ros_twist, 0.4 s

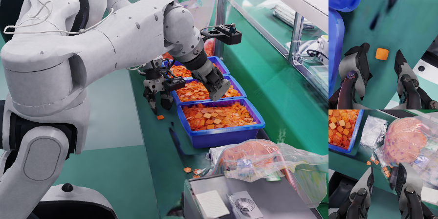R 380 -283 300, 54 21 -82, 36 -93 0, 36. L 296 88 38, 16 -31 -94, -90 -44 -1, 35. Camera 107 -1176 787, 14 85 -51, 99 -16 0

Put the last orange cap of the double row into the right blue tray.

right_twist: {linear: {x: 0.000, y: 0.000, z: 0.000}, angular: {x: 0.00, y: 0.00, z: 0.00}}
right_gripper: {position: 0.037}
left_twist: {linear: {x: -0.001, y: 0.011, z: -0.029}, angular: {x: 0.00, y: 0.00, z: 0.00}}
left_gripper: {position: 0.037}
